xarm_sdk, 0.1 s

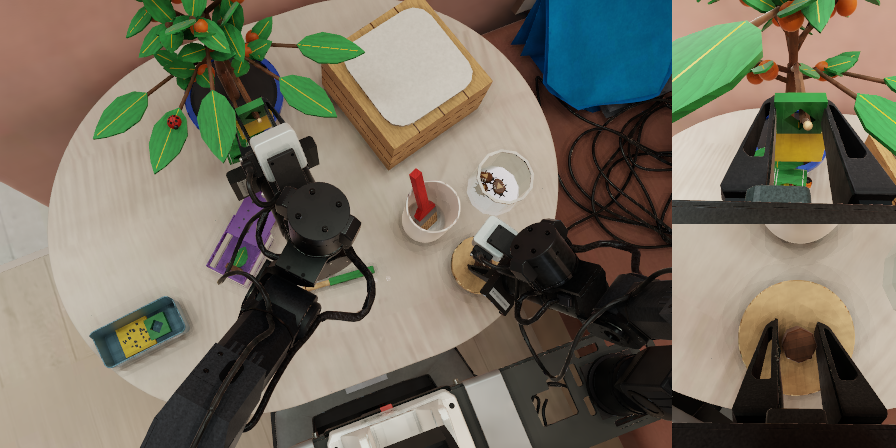R 224 -194 41, 47 28 -84, 51 -86 1, 21. L 447 50 266, 99 11 -11, 11 -99 -1, 31. Camera 165 54 910, 21 -7 -98, -34 -94 0
right.set_servo_cartesian([224.4, -193.7, 40.5, 179.6, -33.3, 31.0])
right.set_gripper_position(177)
left.set_servo_cartesian([447.1, 49.5, 265.6, -174.2, -83.7, 0.3])
left.set_gripper_position(264)

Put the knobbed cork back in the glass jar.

right.set_servo_cartesian([224.4, -193.8, 40.5, 179.6, -33.3, 31.0])
right.set_gripper_position(58)
left.set_gripper_position(135)
